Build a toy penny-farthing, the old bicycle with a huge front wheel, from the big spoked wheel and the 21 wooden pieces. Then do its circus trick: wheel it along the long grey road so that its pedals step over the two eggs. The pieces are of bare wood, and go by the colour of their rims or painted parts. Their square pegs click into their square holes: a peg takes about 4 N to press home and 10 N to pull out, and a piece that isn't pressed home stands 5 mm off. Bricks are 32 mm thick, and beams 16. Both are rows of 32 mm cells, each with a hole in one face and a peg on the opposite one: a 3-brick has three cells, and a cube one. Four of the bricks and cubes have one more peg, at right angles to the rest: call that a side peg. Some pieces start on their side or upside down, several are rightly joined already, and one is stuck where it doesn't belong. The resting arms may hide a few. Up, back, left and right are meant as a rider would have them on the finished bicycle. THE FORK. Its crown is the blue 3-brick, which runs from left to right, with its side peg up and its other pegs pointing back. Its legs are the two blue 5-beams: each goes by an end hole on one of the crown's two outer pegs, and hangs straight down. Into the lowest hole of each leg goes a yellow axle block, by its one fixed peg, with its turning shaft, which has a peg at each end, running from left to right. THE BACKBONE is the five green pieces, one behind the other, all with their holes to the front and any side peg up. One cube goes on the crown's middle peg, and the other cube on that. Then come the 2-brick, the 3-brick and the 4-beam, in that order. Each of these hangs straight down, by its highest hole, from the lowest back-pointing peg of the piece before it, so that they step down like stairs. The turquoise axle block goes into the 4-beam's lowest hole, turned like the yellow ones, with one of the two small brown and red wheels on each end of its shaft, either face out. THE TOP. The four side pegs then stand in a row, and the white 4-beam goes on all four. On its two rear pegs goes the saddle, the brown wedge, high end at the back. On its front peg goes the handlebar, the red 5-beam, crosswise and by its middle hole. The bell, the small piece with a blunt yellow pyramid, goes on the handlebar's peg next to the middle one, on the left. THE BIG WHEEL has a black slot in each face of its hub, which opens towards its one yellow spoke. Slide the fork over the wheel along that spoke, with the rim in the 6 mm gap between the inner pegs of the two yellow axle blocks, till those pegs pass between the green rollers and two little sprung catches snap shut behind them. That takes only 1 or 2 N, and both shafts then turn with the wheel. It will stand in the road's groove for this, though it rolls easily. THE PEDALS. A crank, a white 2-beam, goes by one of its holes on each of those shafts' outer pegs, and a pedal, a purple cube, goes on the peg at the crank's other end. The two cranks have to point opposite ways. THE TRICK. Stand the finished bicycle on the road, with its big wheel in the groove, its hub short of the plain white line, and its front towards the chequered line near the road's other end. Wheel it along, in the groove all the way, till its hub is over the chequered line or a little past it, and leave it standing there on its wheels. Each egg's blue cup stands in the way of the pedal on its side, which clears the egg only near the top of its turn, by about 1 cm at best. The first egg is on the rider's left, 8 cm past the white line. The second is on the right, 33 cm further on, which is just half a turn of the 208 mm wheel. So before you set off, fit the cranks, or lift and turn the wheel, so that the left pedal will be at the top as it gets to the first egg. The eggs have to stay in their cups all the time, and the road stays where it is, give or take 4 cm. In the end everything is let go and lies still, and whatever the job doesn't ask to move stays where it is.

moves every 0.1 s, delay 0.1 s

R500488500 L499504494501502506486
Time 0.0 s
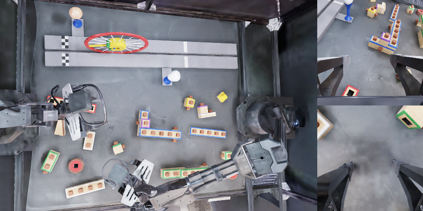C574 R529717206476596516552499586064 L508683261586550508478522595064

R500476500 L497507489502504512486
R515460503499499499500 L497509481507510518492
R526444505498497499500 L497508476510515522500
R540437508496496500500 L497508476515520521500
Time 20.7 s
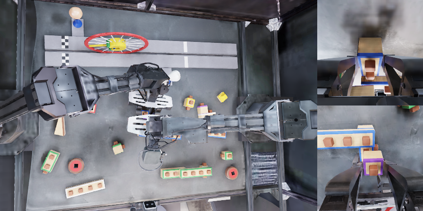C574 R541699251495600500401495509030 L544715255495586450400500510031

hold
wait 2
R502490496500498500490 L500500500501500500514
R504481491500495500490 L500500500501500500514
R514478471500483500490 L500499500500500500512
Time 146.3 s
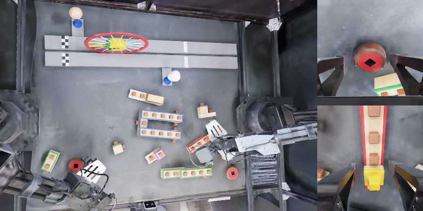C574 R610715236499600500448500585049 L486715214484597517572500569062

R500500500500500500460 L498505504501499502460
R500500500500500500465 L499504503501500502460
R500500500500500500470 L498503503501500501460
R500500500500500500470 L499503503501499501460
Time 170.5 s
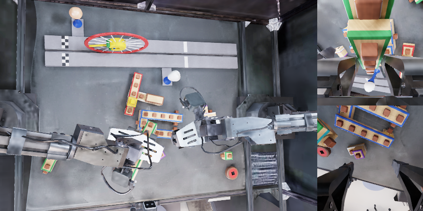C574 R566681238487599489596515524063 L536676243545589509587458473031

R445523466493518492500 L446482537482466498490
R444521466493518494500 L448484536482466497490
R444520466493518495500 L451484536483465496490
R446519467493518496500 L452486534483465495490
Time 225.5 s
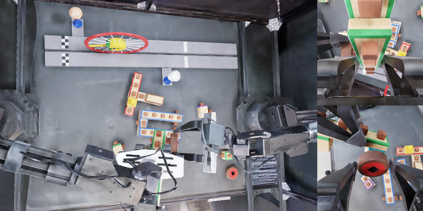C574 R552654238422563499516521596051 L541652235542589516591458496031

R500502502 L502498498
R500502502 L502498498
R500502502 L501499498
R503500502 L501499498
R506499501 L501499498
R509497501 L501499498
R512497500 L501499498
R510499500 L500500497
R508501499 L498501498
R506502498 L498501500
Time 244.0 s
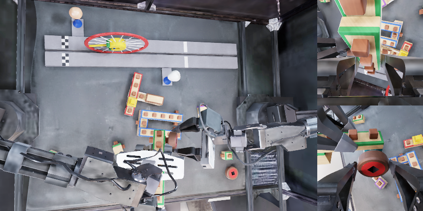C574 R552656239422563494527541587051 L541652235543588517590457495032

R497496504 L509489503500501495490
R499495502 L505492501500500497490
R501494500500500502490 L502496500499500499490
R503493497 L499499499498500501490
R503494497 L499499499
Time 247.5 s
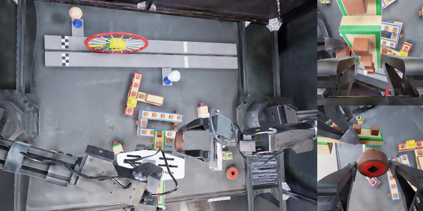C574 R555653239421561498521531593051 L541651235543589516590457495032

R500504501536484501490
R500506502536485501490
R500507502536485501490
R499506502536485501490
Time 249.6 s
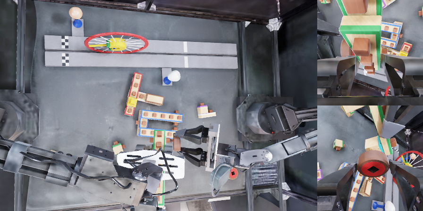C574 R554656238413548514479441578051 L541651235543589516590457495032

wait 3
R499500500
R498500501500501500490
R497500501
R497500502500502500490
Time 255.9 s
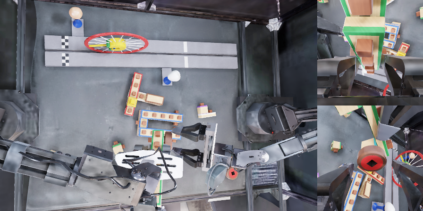C574 R553655239413547516482441578062 L539653235542590515591458498031

R552510477489500492500 L446503502485491498490
R557526471485500487500 L438504502482490497490
R557536469484500485500 L435507501481489497490
R554542467485500482500 L436509501480489496490
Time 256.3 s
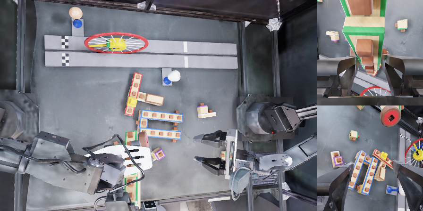C574 R571659231419558509477454586062 L520654235543590503588457517031

R553544464485500480500 L437511501480489495490
R550545461487500478500 L446511500482491495490
R547544458489500477500 L454512500484493495490
R548545459492500475500 L465511499486494496490
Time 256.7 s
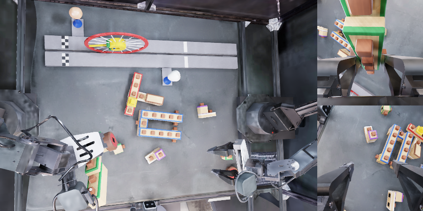C574 R590673219435576497469477592062 L499656235551586489581457539031

R551546461495501473500 L472509499489495496490
R556544468497503473500 L485507499494498498490
R560542472498503472500 L495505499
R561538478500504473500 L500505499
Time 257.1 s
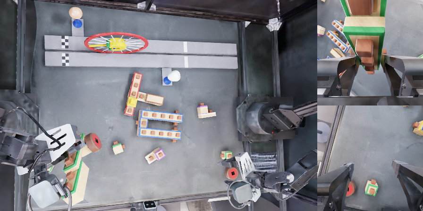C574 R610687206462592492466494594062 L490657235556581482577458549031

R562539482503504472500 L501505499
R555535486505504476500 L501505500
R548533490506504479500 L501504500
R531530494504502486500 L501504500
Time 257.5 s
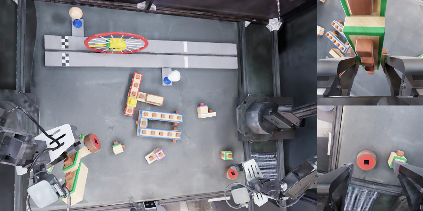C574 R630699200490599496470501596062 L489657235556581481577458549031

R516528498503501492500 L501503500
R506519501502501497500 L501502500
R503511502
R502506502
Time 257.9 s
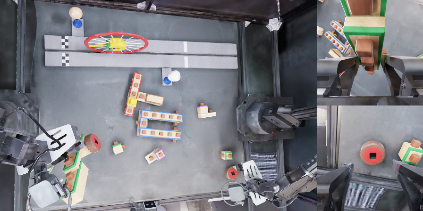C574 R636706199499600499473501596062 L490658235556581481577458548031

R501505502
R501505502
R501504502
R500503502
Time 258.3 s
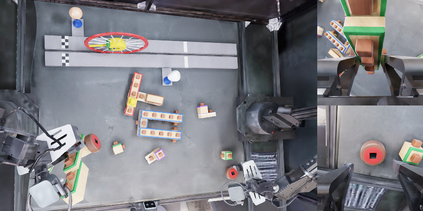C574 R636706199499600499473500596062 L490658235555581481577458548031

R500502501
hold
hold
hold
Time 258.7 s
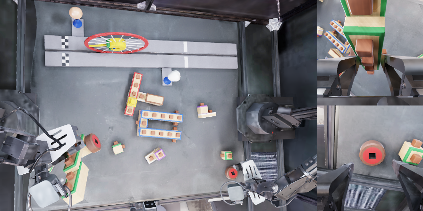C574 R636707199500600500473500596062 L490658235555581481577458548031

hold
R500510500
R500521501
R500526501
R500525501
R500515501
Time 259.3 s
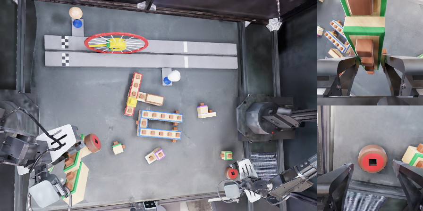C574 R636714200500600500472500596062 L490658235555581481577458548031

R500507501
R500502501
hold
R500500501500500500460
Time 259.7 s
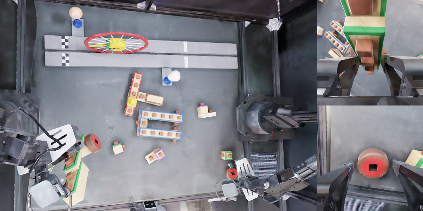C574 R637716200500600500472500596062 L490658235555581481577458548031

R500500501500500500460
R500500500500500501460
R500500500500500501460
R500500501500500500460
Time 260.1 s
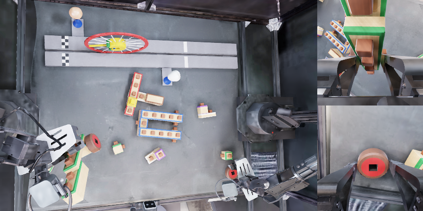C574 R637716200499600500472500596051 L490658235555581481577458548031

hold
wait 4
R499487499 L505499501496493504490
R499475499 L511497502493487507490
R482459497495503506490 L518493503488478511490
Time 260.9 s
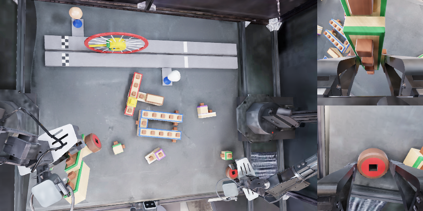C574 R637715201500600501472499596051 L491658235554582482576461552031

R466448493491506511490 L522490503484474513490
R451444496489510515490 L526489503482471514490
R444444499488512517490 L527488503481469514490
R443444505489513519490 L528488503481470513490
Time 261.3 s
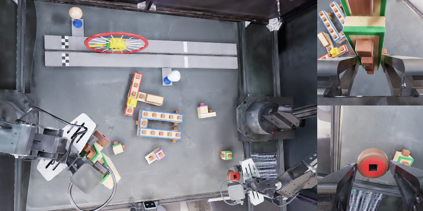C574 R629701200491599494476503597051 L498657236547586482562482577031

R444442509489513520490 L528488503481470513490
R448440515490513520490 L529488504480470513490
R450438519491513521490 L530486504480470513490
R454436524492513521490 L530486504480470513490
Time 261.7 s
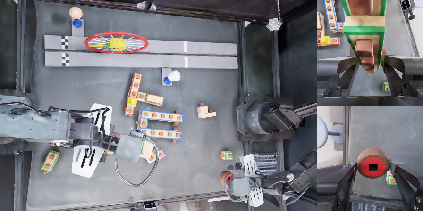C574 R609681204466593484491513599051 L509653238539589477523515596031

R458435527492513521490 L531485503480471513490
R463435533493514520490 L531485503479472513490
R468434536493514520490 L532484504479472513490
R473433539494515521490 L532483504479472513490
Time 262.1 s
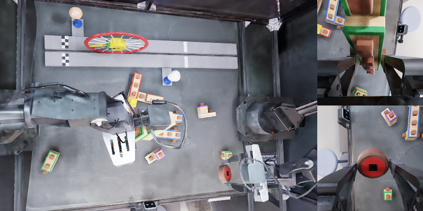C574 R596662213443581484502521598051 L521650240534588468481540590031

R477433541494515521490 L532483504479473513490
R483434542495514520490 L533482504478474514490
R486436544496514520490 L534481504478475514490
R489444540497513518490 L535480505477475515490
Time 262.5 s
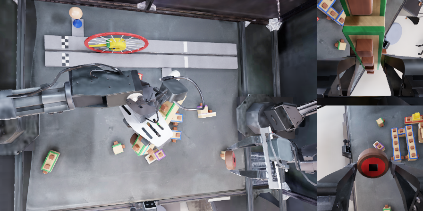C574 R589641228424565490512529595051 L533647242531584456444554563031

R491450535497512516490 L536479504477476516490
R486470523498508511490 L537477504477478516490
R481486513499504507490 L538476504477479516490
R484493506500502504490 L536475503481484513490
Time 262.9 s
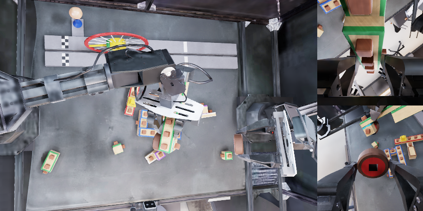C574 R585629238415552498519535592051 L547643245530576443417550524031

R490496502 L534474502485488509490
R495496500 L524476500491494504490
R496496499 L515477498496499500490
R496496499 L505480498
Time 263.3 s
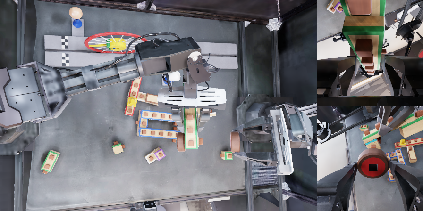C574 R583629239414551498519535592051 L559640246530570435409542503031

R496496500 L499484498
R497495500 L496486497
R498496500 L495486497
R498497500 L494486497
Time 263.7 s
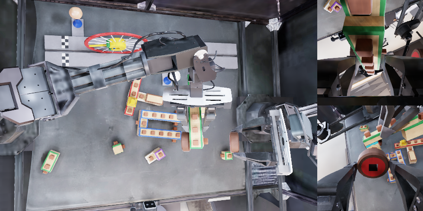C574 R582628239414550499519535592051 L562638247530570435409542503031

R499498500 L495487497
L495488498
L496489498
L496490498
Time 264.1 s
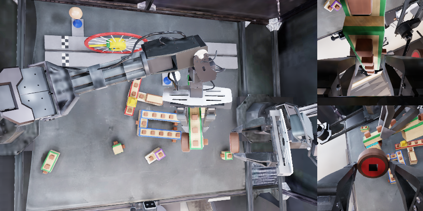C574 R582628239413550499519535592051 L561637246529569434409542503031

L497492499
L499496499
hold
hold
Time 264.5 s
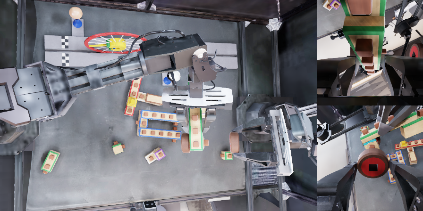C574 R582628239413550499519535592051 L561635246530569434410543504031

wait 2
R493506500
R486512500499499501490
R482516500
R482520501500499501490
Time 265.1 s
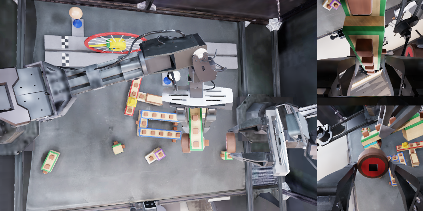C574 R580628239413549498518536591051 L561635246531569434410543504031

R487517499
R491513499
R494510499
R495510500
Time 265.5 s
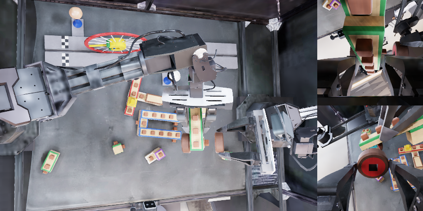C574 R574632239412547497517537591051 L561635246531569434410543504031

R497509500
R499507500
R501506500
R501506499
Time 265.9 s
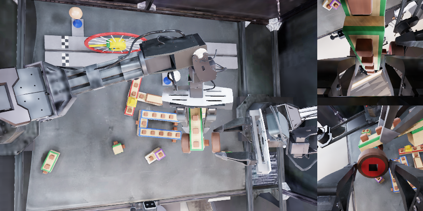C574 R572633239412547497517537591051 L561635246531569434410543504031

R502506500
R502506500
R501503500
hold
hold
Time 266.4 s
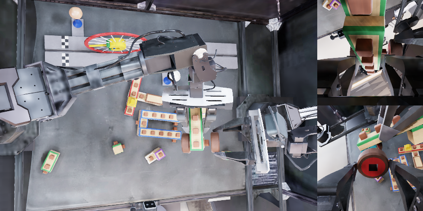C574 R573634239412548497517536592051 L561635246531569434410543504031

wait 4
R500500499
R499500499
R498500500
R497500499
R498501499
R498501499
hold
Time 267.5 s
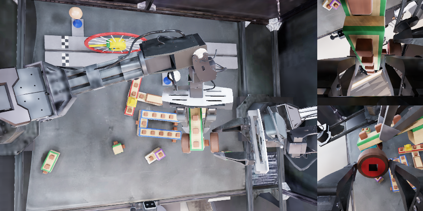C574 R572635239412548497517536592051 L561635246531569434410543504031

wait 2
R498499500
R498499499
R498498499
R498496500
R499496500
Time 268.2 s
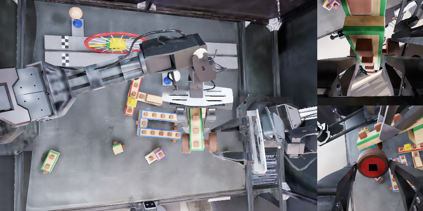C574 R572636239413549498517536592051 L561635246531569434410543504031

R499497500
R499497500
R499498500
R500498500
hold
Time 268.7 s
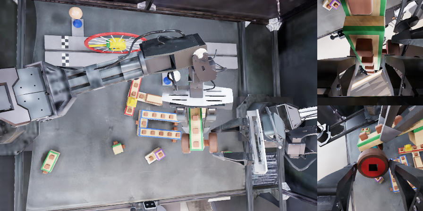C574 R572635239413548497517536592051 L561635246531569434410543504031

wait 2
R500499500
R499498501
R499500500
R498501500
R497502500
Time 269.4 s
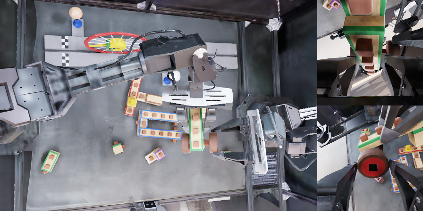C574 R571634239412548497517536592051 L561635246531569434410543504031

R497502500
R498501500
R499502500
hold
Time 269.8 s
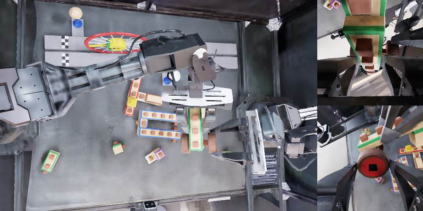C574 R571635239412548497517537592051 L560635246530569434410543504031

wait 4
R499502500
R499503500
R498502500
R499503500
R500503501
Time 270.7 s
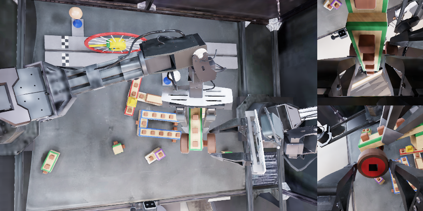C574 R570635238412548497517536592051 L560635246530569434410543504031

R500503501
R500503501
R500503501
R500503501
R500503501
R501503501
R500503501
R501503501
R501502501
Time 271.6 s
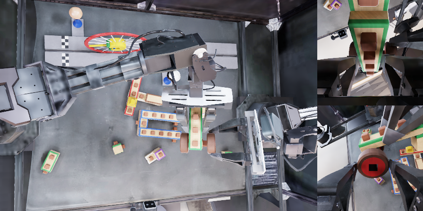C574 R570635238412547497516536592051 L560635246530569435410543504031

R501502501
hold
L497501499
L497500499
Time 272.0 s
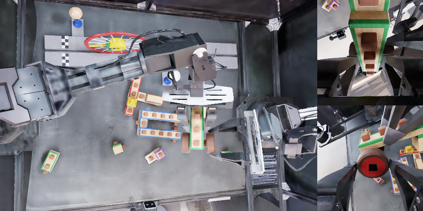C574 R570635239412548497517536592051 L561635247532569435410544503031

L497501499
L498500499
R498502501501502500490 L501497499499499499490
R496505502502503502490 L504493499498498497490
R494507502503504502490 L507489498497498496490
R493507502504503503490 L509485496496497494490
R495507501504502501490 L508487496497497495490
